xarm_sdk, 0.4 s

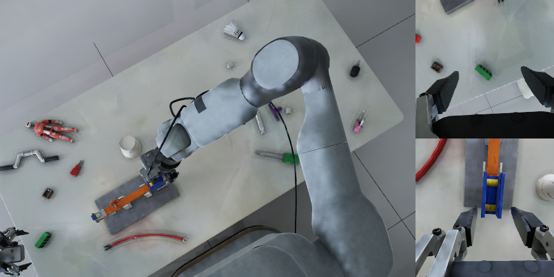R 377 37 163, 1 24 -97, 99 10 4, 47. L 362 470 187, 0 -24 -97, -95 31 -8, 81. Camera 143 0 1365, 21 -12 -97, -48 -88 0
right.set_servo_cartesian([376.8, 37.2, 163.5, 177.6, -13.9, 96.4])
right.set_gripper_position(400)
left.set_servo_cartesian([362.1, 470.3, 187.4, -175.3, -13.3, -109.2])
left.set_gripper_position(682)

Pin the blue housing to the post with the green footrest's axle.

right.set_servo_cartesian([357.7, -13.4, 165.9, 175.3, -11.4, 110.1])
right.set_gripper_position(470)
left.set_servo_cartesian([361.8, 470.3, 187.3, -175.3, -13.3, -109.2])
left.set_gripper_position(683)
